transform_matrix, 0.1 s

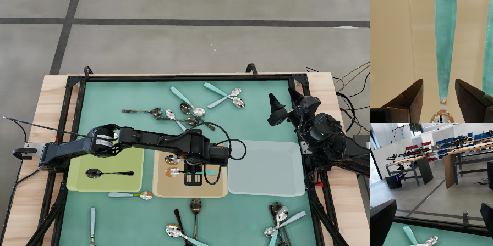R 188 -319 196, 90 43 1, 42 -87 -26, 80. L 16 -24 35, 23 -1 -97, -97 2 -23, 30. Camera -290 -16 1016, 42 2 -91, 0 -100 -2
right matrix: 0.107 0.418 0.902 0.188 -0.237 -0.870 0.432 -0.319 0.966 -0.260 0.006 0.196; gripper: 0.080
left matrix: -0.017 -0.973 0.229 0.016 -1.000 0.016 -0.010 -0.024 0.006 -0.229 -0.973 0.035; gripper: 0.030

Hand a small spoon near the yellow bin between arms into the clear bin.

right matrix: 0.108 0.419 0.902 0.188 -0.236 -0.870 0.432 -0.318 0.966 -0.260 0.005 0.196
left matrix: -0.017 -0.973 0.229 0.016 -1.000 0.016 -0.008 -0.022 0.004 -0.229 -0.973 0.048; gripper: 0.032
